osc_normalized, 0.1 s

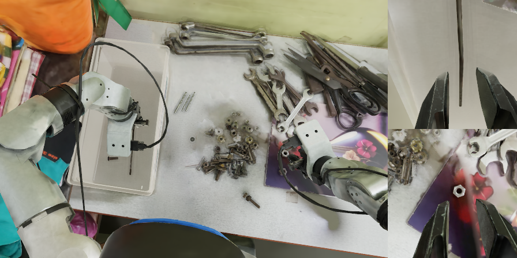R 252 -207 60, 38 25 -89, 53 -85 -1, 24. L 281 171 29, 4 0 -100, -5 100 0, 23. Camera 98 -2 722, 26 4 -96, 14 -99 0

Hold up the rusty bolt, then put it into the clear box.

[0.000, 0.000, 0.000, 0.000, 0.000, 0.000, 0.43, 0.004, 0.011, 0.101, 0.011, -0.005, 0.000, 0.42]
